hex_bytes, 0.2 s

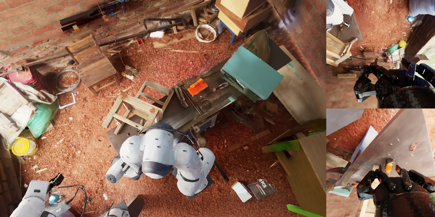R -208 1356 117, 21 83 51, -97 13 20, 56. L -539 951 -57, -26 88 40, -84 -1 -54, 88. Camera 1389, 0 95 30, 100 0 0

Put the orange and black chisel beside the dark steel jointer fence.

7FA80988F7F97FC80AD2F800800800800800800009
